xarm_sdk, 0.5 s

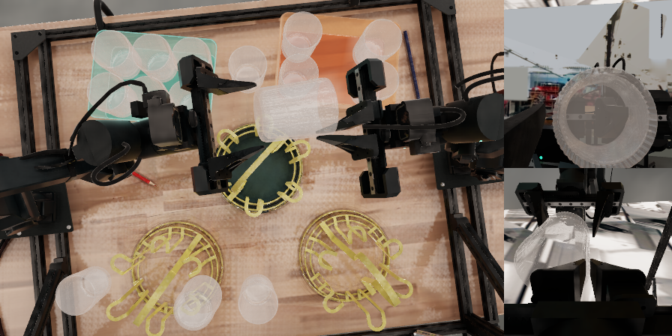R 54 -98 325, 0 97 26, -100 0 1, 3. L 86 -4 334, 2 -93 37, -100 -2 0, 79. Camera 0 9 799, 4 -1 -100, -11 -99 1
right.set_servo_cartesian([53.9, -98.3, 324.9, 2.6, 75.2, 92.6])
right.set_gripper_position(37)
left.set_servo_cartesian([86.3, -4.3, 333.6, 0.3, -68.1, 91.1])
left.set_gripper_position(839)

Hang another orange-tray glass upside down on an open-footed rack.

right.set_servo_cartesian([53.9, -98.3, 325.0, 2.6, 75.2, 92.6])
right.set_gripper_position(0)
left.set_servo_cartesian([86.6, -17.3, 333.1, 0.3, -68.0, 91.2])
left.set_gripper_position(850)
